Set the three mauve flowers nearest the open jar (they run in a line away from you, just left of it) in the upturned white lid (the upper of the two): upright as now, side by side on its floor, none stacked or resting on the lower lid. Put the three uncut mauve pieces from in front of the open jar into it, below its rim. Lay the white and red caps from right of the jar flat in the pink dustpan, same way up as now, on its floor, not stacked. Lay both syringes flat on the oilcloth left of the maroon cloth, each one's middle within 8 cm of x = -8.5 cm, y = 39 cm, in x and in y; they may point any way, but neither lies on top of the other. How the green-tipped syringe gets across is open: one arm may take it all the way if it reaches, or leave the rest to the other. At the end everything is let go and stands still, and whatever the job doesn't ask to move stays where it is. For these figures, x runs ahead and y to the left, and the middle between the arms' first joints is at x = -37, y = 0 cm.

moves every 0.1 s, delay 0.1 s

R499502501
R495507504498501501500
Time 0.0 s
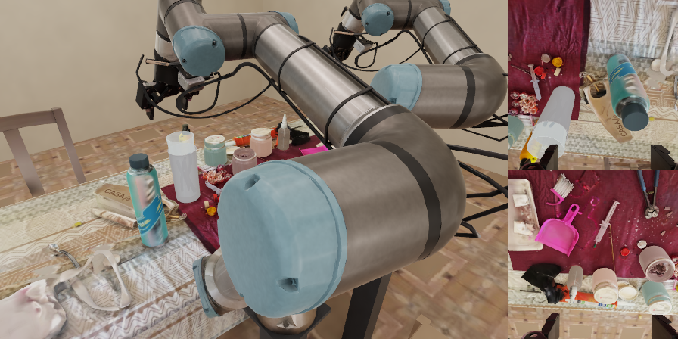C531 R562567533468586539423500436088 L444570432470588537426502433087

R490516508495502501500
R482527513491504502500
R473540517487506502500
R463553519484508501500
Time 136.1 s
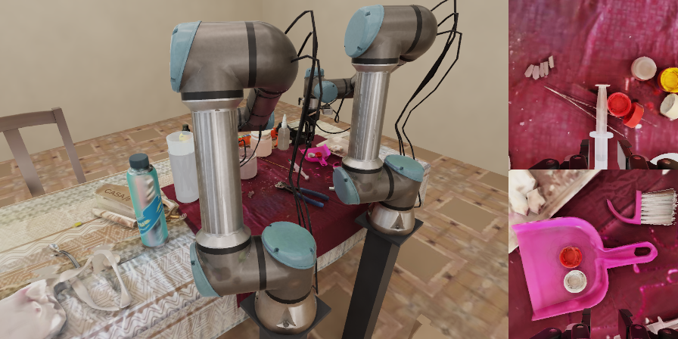C531 R560653560500600500496500400030 L465659496500600500428500430031

L497500503
L496500503
L496500503
L496501503
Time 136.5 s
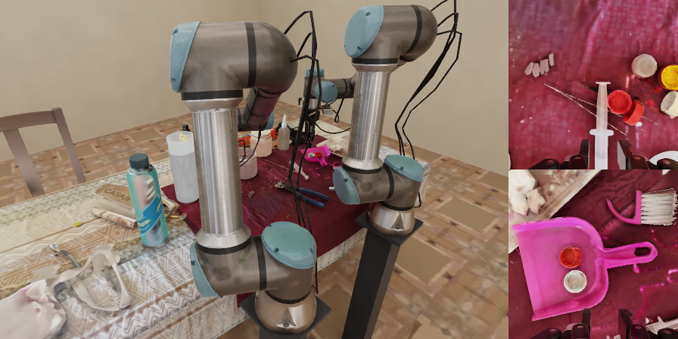C531 R560653560500600500496500400030 L465659497500600500428500430031

L496501503
L497501503
L497501503
L497501503
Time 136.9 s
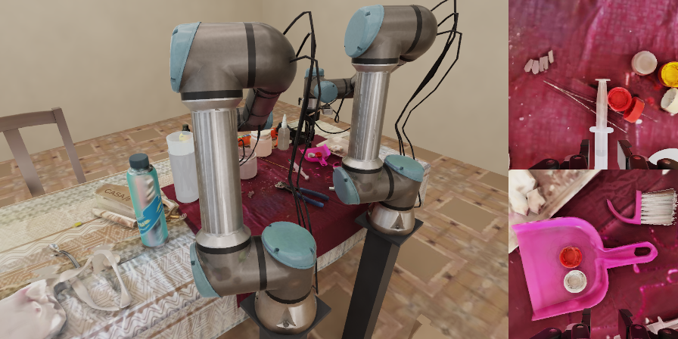C531 R560653560500600500496500400030 L464659498500600500428500430031

L497501503
L496501503
L496501503
L496501503
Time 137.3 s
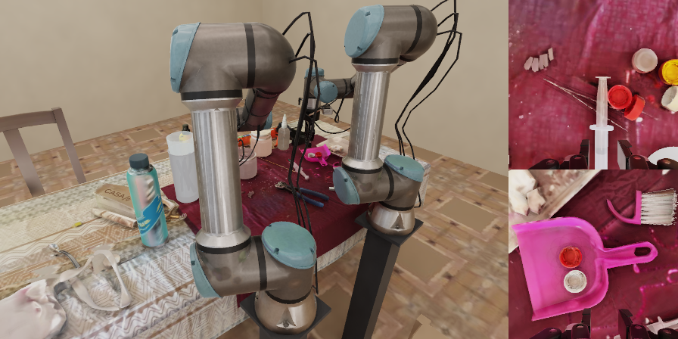C531 R560653560500600500496500400030 L463659498500600500428500430031

L496501503
L497501503
L498501502
L498502502
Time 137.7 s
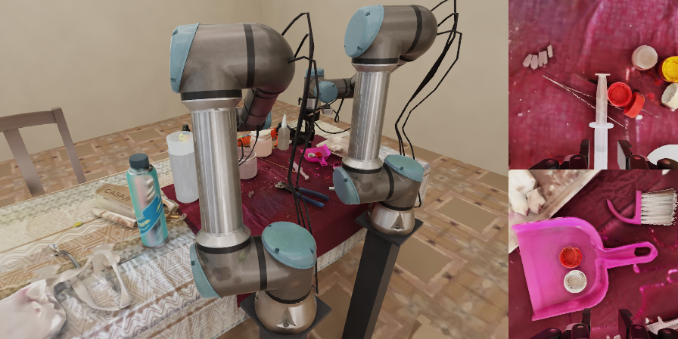C531 R560653560500600500496500400030 L463660499500600500428500430031

L499502501
L499503501
L499503501
L499504501
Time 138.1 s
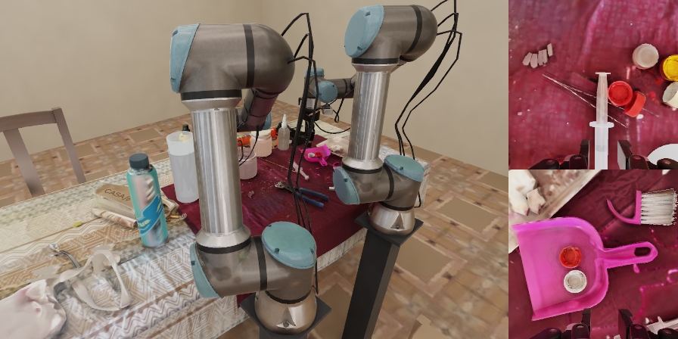C531 R560653560500600500496500400030 L463660499500600500428500430031

L499504500
L499504500
L499504500
L499504500
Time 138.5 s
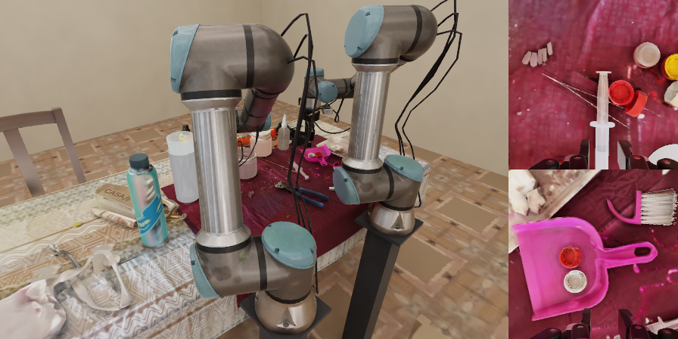C531 R560653560500600500496500400030 L463661499500600500428500430031

L499504500
L499504500
L499504499
L499504499
